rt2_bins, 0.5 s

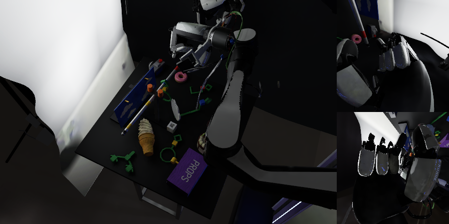R 428 -290 203, -12 56 -82, -98 -21 -1, 16, tips 36 92 69, 38 50 74, 22 74 7, 37 72 -7, 50 71 -23. L 466 -119 200, 18 1 -98, 91 -39 16, 46, tips 23 -106 80, 23 -35 81, 19 -76 9, 34 -74 0, 49 -77 -18. Camera 273 443 832, 21 -50 -84, -92 -40 0

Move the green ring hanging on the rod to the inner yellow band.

0 128 128 128 128 128 128 197 128 128 128 128 128 128 128 128 128 128 128 128 128 128 128 137 150 125 126 146 152 116 128 128 128 128 128 128 128 128 128 128 128 128 128 128 128
